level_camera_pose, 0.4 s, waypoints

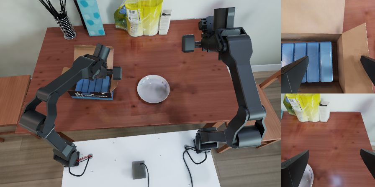R 227 511 523, -9 65 76, 99 1 11, 86. L -197 711 503, 2 88 47, 100 1 -5, 86. Camera 845, -2 88 48, 100 2 0
R557628381491565576599501511086 L451678376502588547600501495086

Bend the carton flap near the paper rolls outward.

L446668369502588547600500495086
